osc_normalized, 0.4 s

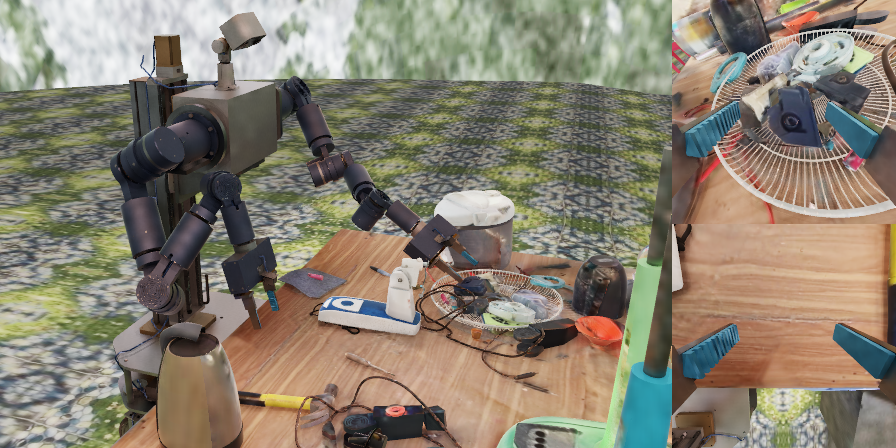R 307 -436 99, 28 -2 -96, 1 -100 2, 92. L 683 23 77, 83 -11 -54, -26 -94 -22, 83. Camera 950 -1740 846, -32 88 -34, 94 34 0

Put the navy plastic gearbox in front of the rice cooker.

[0.000, 0.000, 0.000, 0.000, 0.000, 0.000, -0.99, 0.000, 0.005, -0.086, 0.000, 0.000, 0.000, -0.80]
